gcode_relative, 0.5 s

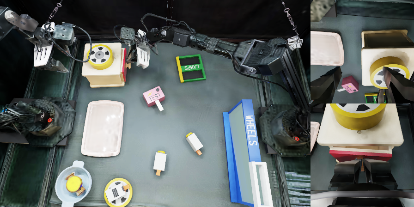R 255 165 89, -6 71 -70, 100 8 0, 0. L 165 353 203, 2 -30 -95, 100 5 0, 60. Camera -201 28 784, 36 2 -93, 4 -100 -1

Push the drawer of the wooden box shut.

T1 G91 G1 X0.6 Y0.1 Z0.0 A0.0 B0.0 C0.0 S0.1
T2 G91 G1 X35.4 Y2.5 Z7.3 A-0.5 B0.3 C1.1 S60.5
